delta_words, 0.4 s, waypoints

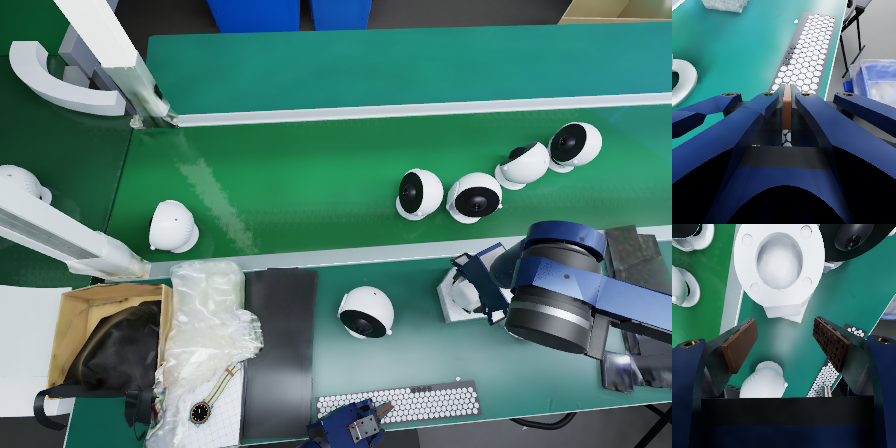R 255 621 134, 11 99 7, 43 2 -90, 59. L 104 751 -67, 65 71 26, 38 -1 -92, 0. Camera 780, 1 92 40, 100 -1 0

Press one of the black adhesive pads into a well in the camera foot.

R right 0 tipaway 0 close 46 L down 3 tipaway 0
